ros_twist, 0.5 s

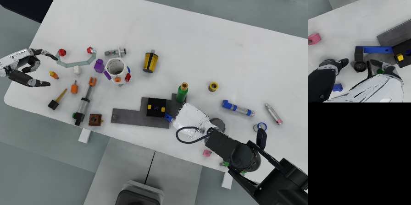R 377 -63 76, 12 -2 -99, 24 97 1, 41, tips 0 97 197, -1 168 206, -11 117 143, -31 122 144, -48 129 144. L 375 379 178, 21 -92 -34, 97 25 -6, 76, tips 25 82 197, 27 182 208, 31 119 145, 49 121 142, 66 128 140. Camera 241 -21 760, 25 12 -96, 36 -93 -2

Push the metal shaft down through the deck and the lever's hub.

right_twist: {linear: {x: 0.006, y: -0.014, z: 0.028}, angular: {x: 0.03, y: 0.00, z: -0.10}}
right_gripper: {position: 0.048}
right_thumb: {thumb_x: 0.000, thumb_y: 0.000, thumb_z: 0.000}
right_index: {index_x: 0.000, index_y: 0.000, index_z: 0.000}
right_middle: {middle_x: 0.000, middle_y: 0.000, middle_z: 0.000}
right_ring: {ring_x: 0.000, ring_y: 0.000, ring_z: 0.000}
right_little: {little_x: 0.000, little_y: 0.000, little_z: 0.000}
left_twist: {linear: {x: 0.000, y: 0.000, z: 0.000}, angular: {x: 0.00, y: 0.00, z: 0.00}}
left_gripper: {position: 0.074}
left_thumb: {thumb_x: 0.000, thumb_y: 0.000, thumb_z: 0.000}
left_index: {index_x: 0.000, index_y: 0.000, index_z: 0.000}
left_middle: {middle_x: 0.000, middle_y: 0.000, middle_z: 0.000}
left_ring: {ring_x: 0.000, ring_y: 0.000, ring_z: 0.000}
left_little: {little_x: 0.000, little_y: 0.000, little_z: 0.000}
